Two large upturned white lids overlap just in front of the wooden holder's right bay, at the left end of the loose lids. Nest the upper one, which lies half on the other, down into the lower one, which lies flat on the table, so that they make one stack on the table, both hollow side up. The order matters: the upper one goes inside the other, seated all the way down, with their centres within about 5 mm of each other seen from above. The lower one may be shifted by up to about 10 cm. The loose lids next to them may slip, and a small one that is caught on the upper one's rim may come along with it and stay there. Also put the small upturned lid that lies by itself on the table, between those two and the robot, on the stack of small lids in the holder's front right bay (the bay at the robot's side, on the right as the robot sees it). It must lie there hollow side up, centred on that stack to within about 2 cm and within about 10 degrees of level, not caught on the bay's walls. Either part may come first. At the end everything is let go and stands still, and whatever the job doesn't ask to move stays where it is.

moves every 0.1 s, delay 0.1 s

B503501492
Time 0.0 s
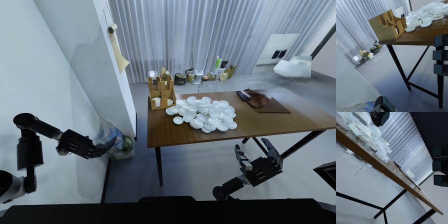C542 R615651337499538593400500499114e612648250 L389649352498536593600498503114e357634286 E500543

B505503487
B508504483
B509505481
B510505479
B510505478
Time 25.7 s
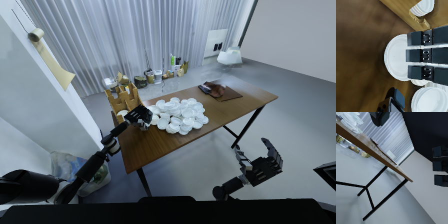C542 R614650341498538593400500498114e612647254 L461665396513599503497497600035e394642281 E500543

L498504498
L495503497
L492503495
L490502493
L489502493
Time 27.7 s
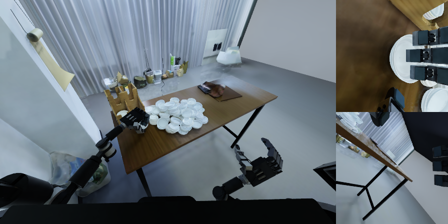C542 R615650337498538593400500498114e613647251 L456667388513599503498497600035e389644274 E500543

L502493502
L501483500500500501507
L500474499500500501507
L504466488500501498537
L509462476499501496538
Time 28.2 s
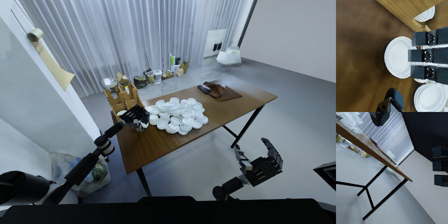C542 R615650337498538593400500498114e613647251 L458659387514599501498499600054e383642276 E500543

L510469474500502496538
L507480477500501497525
L504491487499500498509
L500498497
hold
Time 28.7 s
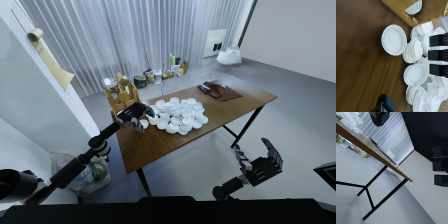C542 R615650337498538593400500498114e613647251 L462647377520598500500500600104e371639276 E500543

hold
hold
hold
hold
hold
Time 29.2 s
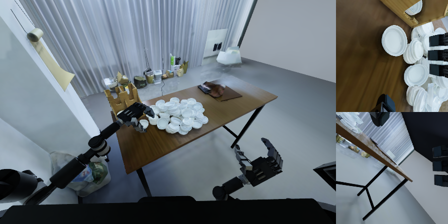C542 R615650337498538593400500498114e613647251 L462647377520598500500500600104e371639276 E500543

hold
hold
hold
hold
hold
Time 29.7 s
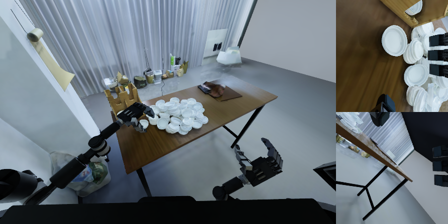C542 R615650337498538593400500498114e613647251 L462647377520598500500500600104e371639276 E500543

hold
hold
hold
